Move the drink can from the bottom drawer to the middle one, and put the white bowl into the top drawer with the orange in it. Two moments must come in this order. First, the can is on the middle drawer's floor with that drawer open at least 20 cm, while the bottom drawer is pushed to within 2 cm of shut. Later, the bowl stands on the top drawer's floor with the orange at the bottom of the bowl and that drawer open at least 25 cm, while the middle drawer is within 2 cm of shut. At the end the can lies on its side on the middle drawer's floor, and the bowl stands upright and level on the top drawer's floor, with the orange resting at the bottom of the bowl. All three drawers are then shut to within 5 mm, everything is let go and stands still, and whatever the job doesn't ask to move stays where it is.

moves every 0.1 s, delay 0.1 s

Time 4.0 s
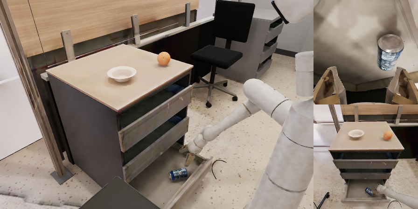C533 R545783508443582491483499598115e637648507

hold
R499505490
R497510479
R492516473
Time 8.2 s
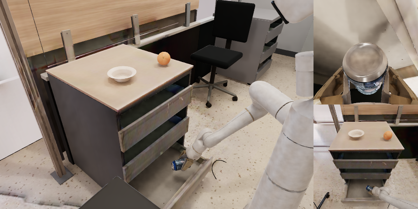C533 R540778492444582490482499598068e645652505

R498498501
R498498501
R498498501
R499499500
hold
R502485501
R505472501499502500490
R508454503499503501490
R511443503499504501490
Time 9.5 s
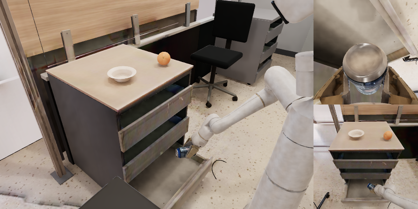C533 R547743492442581492490504599068e657624499

R512432504499504501490
R510431505500504501490
R507431506502507499490
R507431505503510496490
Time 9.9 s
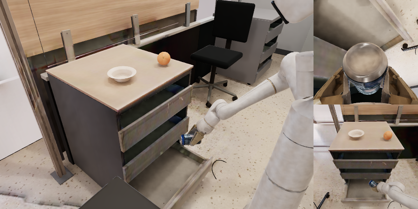C533 R552717492442581494499506600068e664601488

R505430504503511495490
R503430504504511494490
R501430504505512494490
R499430503505512494490
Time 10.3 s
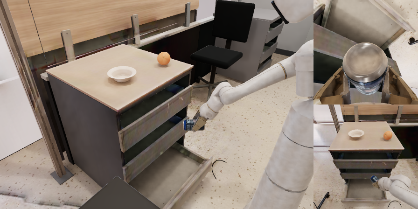C533 R554690493450587507517502599068e667580473

R497429502504511494490
R494428503504511494490
R491429503504512497490
R489429502504512500490
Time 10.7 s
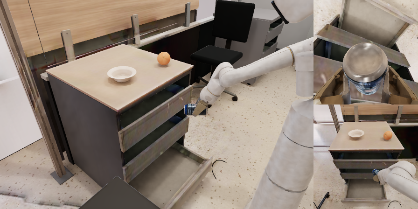C533 R553663494461590518534496594068e666566458

R488430502503512503490
R486430502503512506490
R484432502503512507490
R482432502503512507490
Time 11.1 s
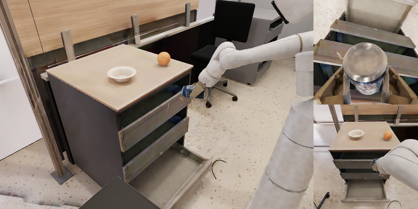C533 R549636495460587528551496586068e664558448

R474437509503513508490
R467442516503514508490
R457457525502508505490
R449468531
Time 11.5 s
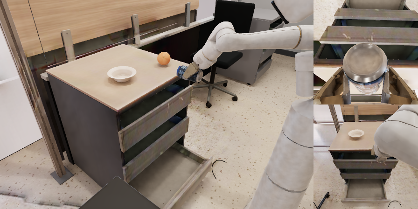C533 R537613501458582539565498576068e657557450

R446487537
R445496539
R448506537
R451510535
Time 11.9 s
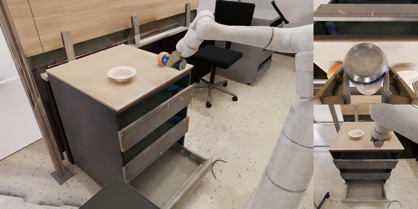C533 R517609517457582538565499576068e639564466

R464518526
R474523520
R483527514
R488529512
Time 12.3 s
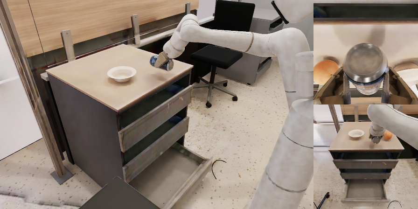C533 R505618526457582538565499576068e627570474

R493528508
R496524506
R499513504
R501505503
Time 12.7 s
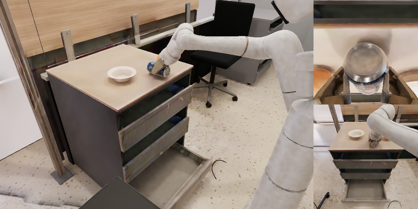C533 R503626527457582537565499576068e625572476

R501500503
R501500503
R501500503
R501500503
R501500503
R501500502
hold
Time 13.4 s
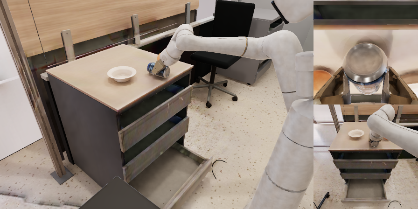C533 R503626528457582538565499576068e625573477

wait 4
R500500500500500500540
R500500500500500500540
R500501500500500500540
R500501499500500500522
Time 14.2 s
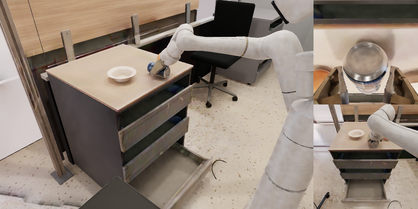C533 R503626528457582538565499576108e625573477

R501501499500499500507
hold
R501501499
R499502497
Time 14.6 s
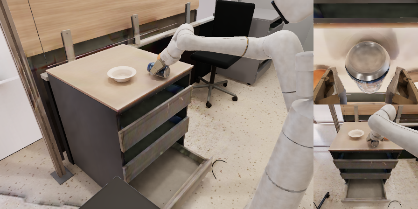C533 R504626529457582538565499576114e626572476

R499502497
R506490492
R512478487
R519467483
R522464480
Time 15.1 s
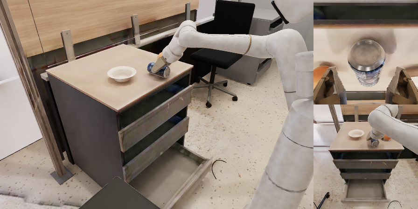C533 R508619525457582538565499576114e630569473

R529469475
R535476470
R545487465
R551494461
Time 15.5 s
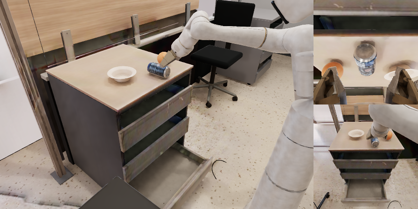C533 R521609513456582537564500577114e643561462

R554502460
R554507461
R549524466501501499460
R544537471501502499460
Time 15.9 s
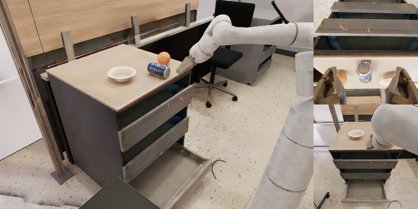C533 R540613497455581537564500577101e660554444

R533552478501501499460
R525559485501501499460
R519565488500500499460
R515566489499500500460
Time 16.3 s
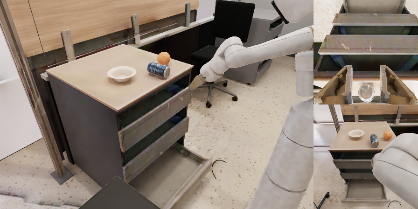C533 R550635490455580539565500576038e666552435

R514568490499500500462
R514569489499499499476
R512569487499499499494
R512569487
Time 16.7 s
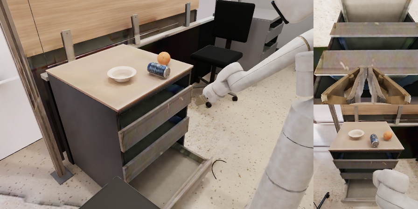C533 R554661487454580540567501575000e663555443

R512569486
R513569486498499499500
R514570485
R515571484
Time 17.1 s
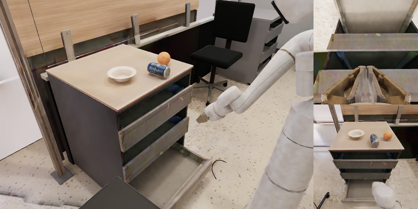C533 R559687483454579540567501574000e655565461

R515570482498498498500
R514569481498498498500
R515570481498499498500
R516571481498499497500
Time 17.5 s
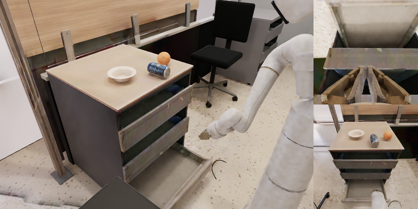C533 R564712479454579540566501575000e645586482

R517571481498498497500
R517570481498498497500
R518570481498499497500
R517570480498499497500
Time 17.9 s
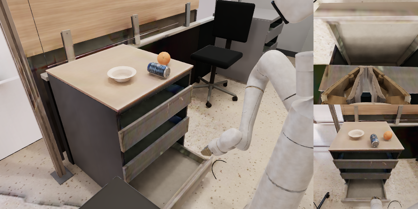C533 R569738474455580540565499576000e633613498

R516570481498499497500
R516570483498500497500
R514570486498500497500
R511570488
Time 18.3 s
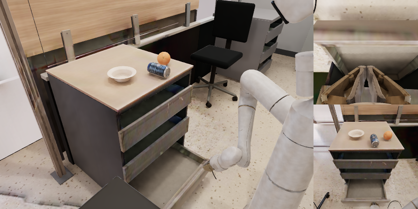C533 R574765469456581539565499576000e624643505

R507570492
R505571494
R503562497
R502555498
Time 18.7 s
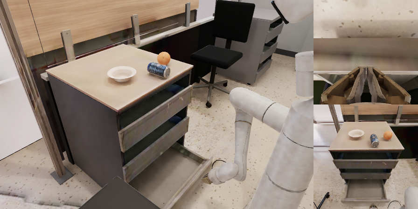C533 R574791469456581538565499576000e619665505

R495533503
R490516507
R491504506
R497501502e492498499
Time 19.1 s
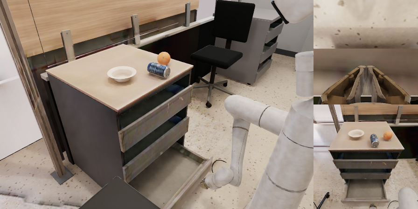C533 R571799471457582538565499576000e615672504

Re494499499
hold
hold
hold
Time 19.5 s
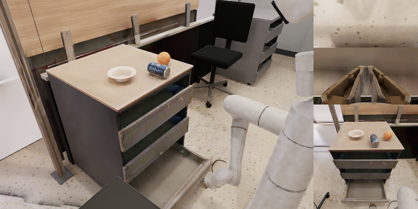C533 R571800471457582538565499576000e613671503

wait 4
R493500506
R486500512
R479499517
R479499518
R472499523
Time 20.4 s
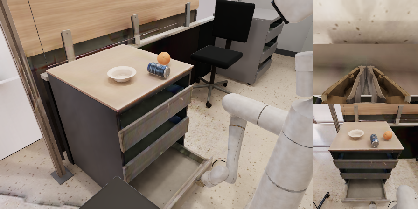C533 R566800475458583537565499576000e610668504

R464498530
R455495538
R453495539
R454496538
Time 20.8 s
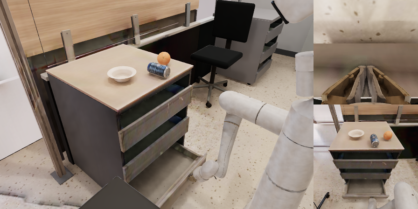C533 R552801487458583536565499576000e603663503

R455496537
R455496537
R455496537
R457495535
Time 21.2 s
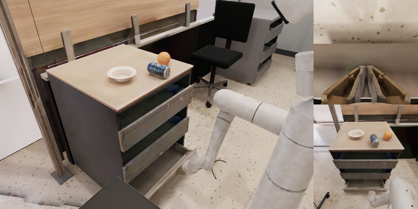C533 R537801500458583537565499576000e595659501

R460495533
R468496526
R475496520
R482497514
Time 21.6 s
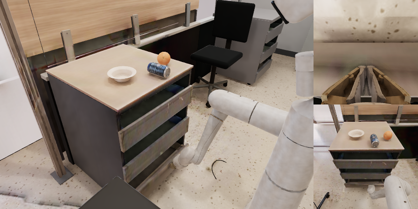C533 R525800510458583537565499576000e588657499

R485498512
R490498508
R494498505
R496498503
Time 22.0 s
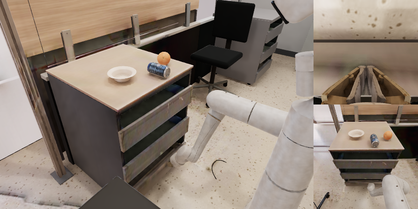C533 R522800512458583537565499576000e586657499

R496498503
R496498503
R496498503
R496498503
R496498503
R497498503
R497497503
R497497503
R497497503
R496497503
R506490495
R516483487
R526470479500500501500
R530459476501500502500
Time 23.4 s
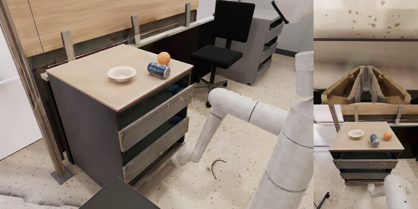C533 R527794508457582539565498576000e591651500

R519445486502500504500
R509438493503500506500
R503433499505500507500
R502433499505500506500
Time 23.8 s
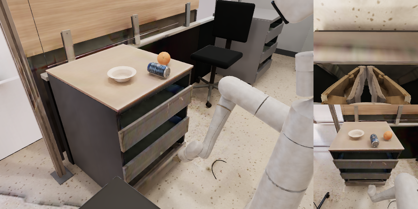C533 R532770504451576543565498576000e601636502

R501433500504500506500
R500433500504500506500
R502433501505500506500
R501433500505500506500
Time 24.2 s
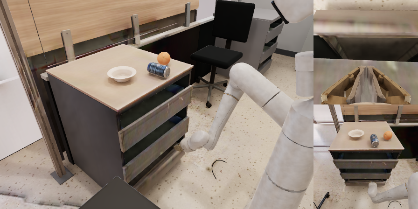C533 R531743504445569548565498576000e610617500

R502433501505500506500
R501433500505500506500
R495443506505500506500
R487452512505500506500
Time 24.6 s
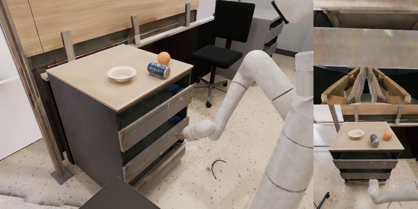C533 R530718505440560553565498576000e618603496

R479483519502500503500
R471508524
R472524523
R474527519
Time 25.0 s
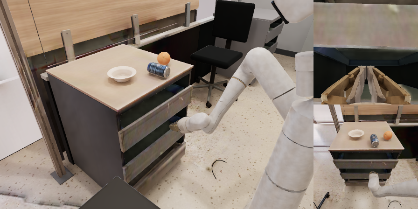C533 R520715515438557554565499576000e616601495

R479525516
R483522513
R484521512
R484521512
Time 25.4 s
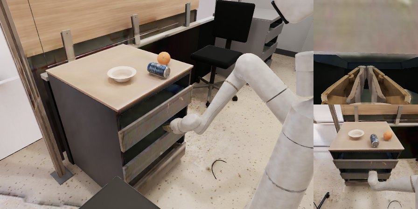C533 R511723522438557554565499576000e609609498

R486519510
R489517508
R495511504
R500507499
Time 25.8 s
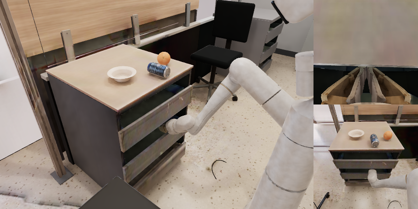C533 R506728526438557554565499576000e604613498

R501504498
R501504498
R502503498
R502503499
R502503499
R502503499
R502503498
R502503498
R502503499
R502503499
R502503498
R510506492498500497500
R518508485496500495500
R522506482495499494500
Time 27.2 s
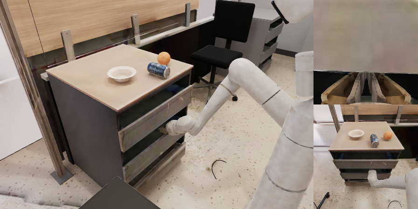C533 R509729524440560553566499576000e605612498

R524509480494499494500
R529512476493499492500
R534513472492499490500
R539513468491499489500
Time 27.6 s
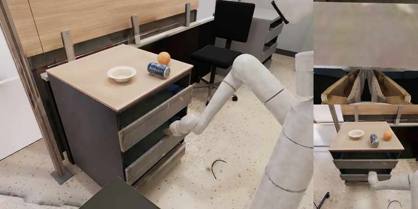C533 R517729517446569548565499576000e607606496

R542512465490500488500
R543511464491500489500
R543509464493499491500
R544508464495499495500
